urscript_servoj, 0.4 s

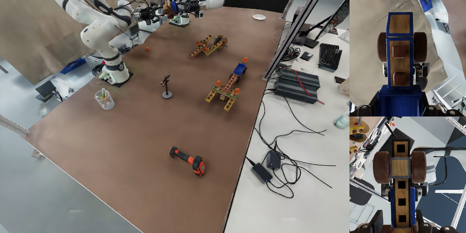R joints 3 -49 105 -138 -69 120 23, 85 0 300, 91 38 18, -35 46 81, 48. L joints -40 19 -1 -113 -63 77 -99, 183 40 319, -91 -37 -18, 35 -46 -82, 53. Camera 821 -1087 765, -29 48 -83, 87 49 -2
servoj([0.0536, -0.8484, 1.8390, -2.4132, -1.2049, 2.1026, 0.3985]) # right
rq_move(115) # right
servoj([-0.6971, 0.3305, -0.0214, -1.9665, -1.1022, 1.3407, -1.7339]) # left
rq_move(102) # left

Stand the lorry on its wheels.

servoj([0.2606, -0.6001, 1.6600, -2.4513, -1.1188, 2.1274, 0.2153]) # right
servoj([-0.7028, 0.3225, -0.0256, -1.9717, -1.0954, 1.3649, -1.6817]) # left
rq_move(220) # left
